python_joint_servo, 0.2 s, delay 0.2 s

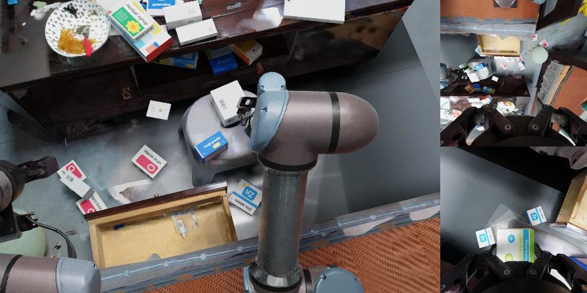R joints 74 -44 113 -156 -92 -38, 544 -276 290, -5 -2 -100, -39 92 0, 88. L joints 72 -125 110 -101 -81 -16, 378 308 887, 47 1 -88, 0 100 1, 88. Camera 67 2 1695, 31 -8 -95, -24 -97 0
right.servo_j([1.298, -0.775, 1.980, -2.726, -1.606, -0.665])
right.gripper.move(0.088)
left.servo_j([1.259, -2.184, 1.926, -1.766, -1.421, -0.273])
left.gripper.move(0.088)

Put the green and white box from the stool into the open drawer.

right.servo_j([1.298, -0.761, 1.976, -2.738, -1.606, -0.667])
